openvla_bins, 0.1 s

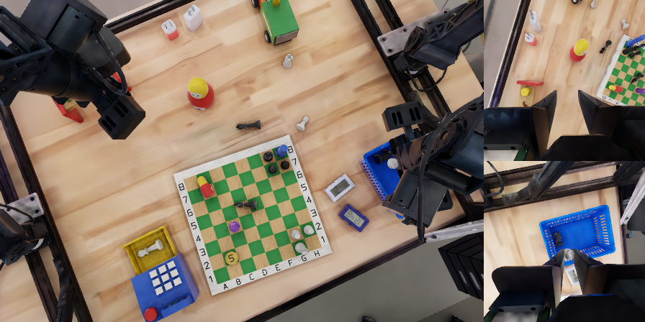R 309 0 597, 22 8 97, 23 97 -13, 13. L -210 -119 536, 22 -7 97, 68 72 -11, 33. Camera 704, 0 -11 -99

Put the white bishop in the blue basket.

129 128 129 129 129 128 0 128 128 128 128 126 129 107
